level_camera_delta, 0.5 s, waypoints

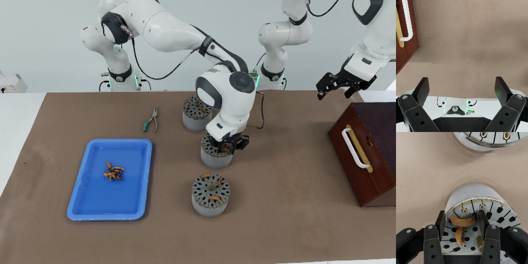R 125 757 478, 0 100 1, -99 0 12, 49. L 442 535 543, -1 99 14, -100 0 -9, 88. Camera 865, 2 80 60, 100 -3 0

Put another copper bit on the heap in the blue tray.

R497499502500500500499
